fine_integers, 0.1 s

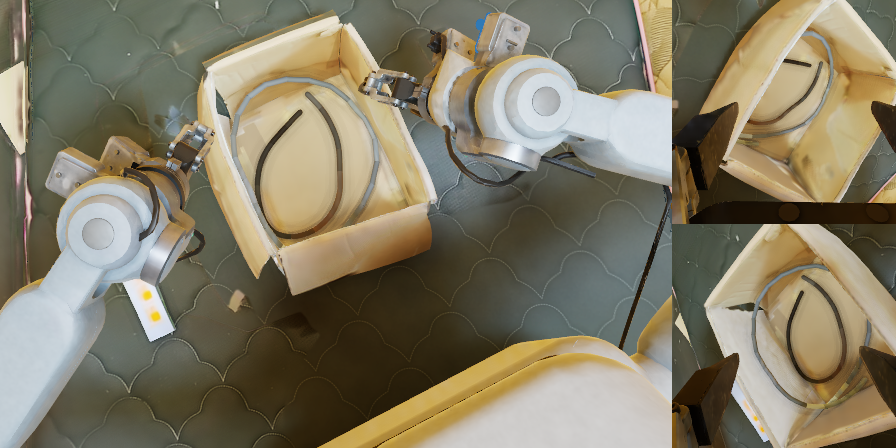R 419 -171 364, 46 20 -86, -57 -68 -46, 80. L 446 86 384, 35 -26 -90, 50 -76 42, 84. Camera 145 43 1332, 16 -8 -98, -45 -89 0
41909,-17138,36417,-25350,9938,-5179,7999,44608,8595,38412,26187,8326,3677,8419

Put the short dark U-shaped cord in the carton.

done
